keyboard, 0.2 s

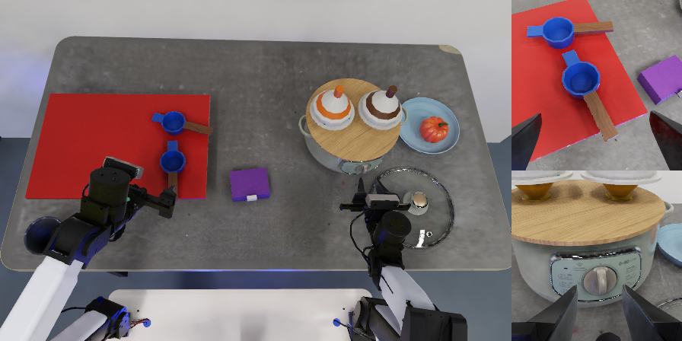R 317 873 336, 1 28 96, 100 1 -1, 35. L -201 752 281, 24 71 66, 94 0 -34, 87. Camera 993, 3 92 38, 100 -3 0

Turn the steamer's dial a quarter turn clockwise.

R> d2 f7 s1 x1
